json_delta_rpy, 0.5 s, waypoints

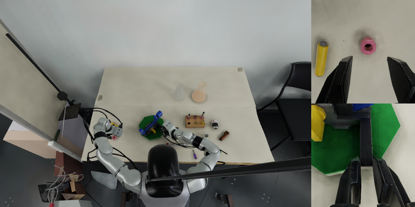R 339 -24 33, 53 54 -66, 71 -70 0, 14. L 304 308 59, -4 -1 -100, -95 30 4, 42. Camera -96 17 1053, 53 1 -85, -3 -100 -3

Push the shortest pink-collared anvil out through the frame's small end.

{"right": {"position": {"x": 3.3, "y": 1.1, "z": 2.0}, "rotation": {"roll": 0.5, "pitch": -0.5, "yaw": 0.3}, "grip": 0.34}, "left": {"position": {"x": 0.4, "y": 0.0, "z": 0.3}, "rotation": {"roll": 0.1, "pitch": 0.0, "yaw": 0.3}, "grip": 0.52}}
